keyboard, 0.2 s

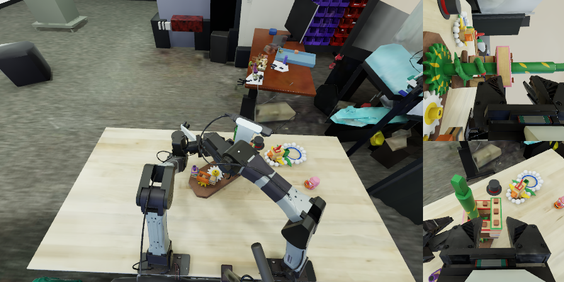R 153 589 442, 45 52 72, 85 -1 -53, 49. L 60 653 516, 98 -2 18, -1 -100 -4, 57. Camera 865, 2 78 63, 100 -2 0

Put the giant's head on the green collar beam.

R> x1 L> s1
